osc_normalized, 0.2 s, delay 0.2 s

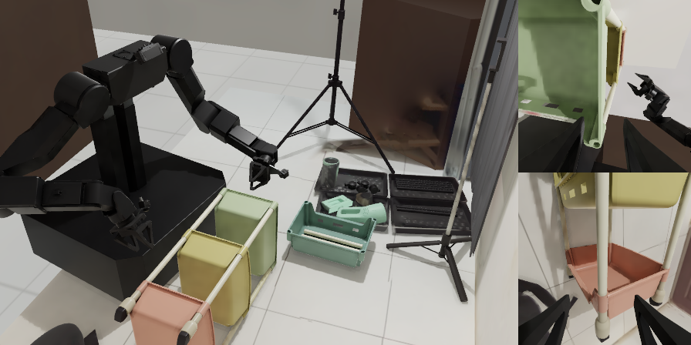R 388 -308 375, 50 7 -86, 86 12 50, 64. L 455 194 321, 13 -98 -18, 3 -18 98, 40. Base. Camera 1264 -1079 1403, -43 70 -56, 85 52 0

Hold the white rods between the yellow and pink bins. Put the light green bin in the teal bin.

[0.003, 0.000, -0.012, -0.003, 0.004, 0.003, -0.28, 0.000, 0.002, -0.009, 0.000, -0.002, 0.003, 0.20, 0.000, 0.000, 0.000]
